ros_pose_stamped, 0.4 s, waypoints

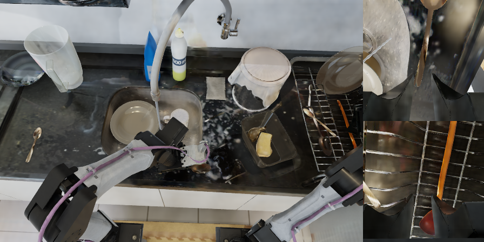R 367 -583 111, 55 5 -84, 19 -98 7, 25. L 231 49 45, 14 -31 -94, -99 -14 -10, 24. Camera -32 0 849, 48 1 -88, 4 -100 1
right_pose: {position: {x: 0.3667, y: -0.5830, z: 0.1111}, orientation: {x: 0.953, y: 0.101, z: 0.287, w: 0.004}}
right_gripper: {position: 0.0247}
left_pose: {position: {x: 0.2310, y: 0.0489, z: 0.0452}, orientation: {x: 0.738, y: -0.653, z: 0.156, w: 0.070}}
left_gripper: {position: 0.0243}

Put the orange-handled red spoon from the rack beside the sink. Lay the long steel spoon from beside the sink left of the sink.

right_pose: {position: {x: 0.3615, y: -0.6119, z: 0.0921}, orientation: {x: 0.961, y: 0.050, z: 0.273, w: 0.013}}
right_gripper: {position: 0.0250}
left_pose: {position: {x: 0.2389, y: 0.0129, z: 0.0569}, orientation: {x: 0.702, y: -0.685, z: 0.172, w: 0.093}}
left_gripper: {position: 0.0250}
